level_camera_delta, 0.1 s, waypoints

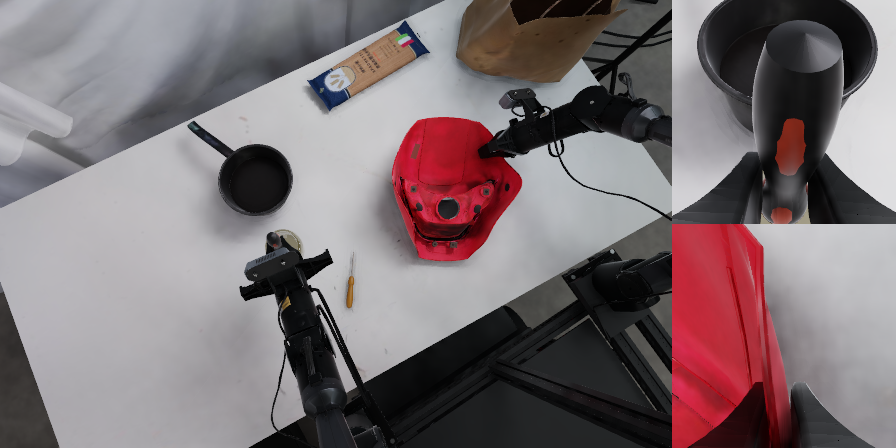R 321 825 320, -53 85 -1, 79 49 35, 8. L -107 742 103, -31 57 76, 92 -2 39, 19. Camera 896, 0 98 19, 100 0 0

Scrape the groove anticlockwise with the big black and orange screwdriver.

R500499500500501501492 L490440510502500501481
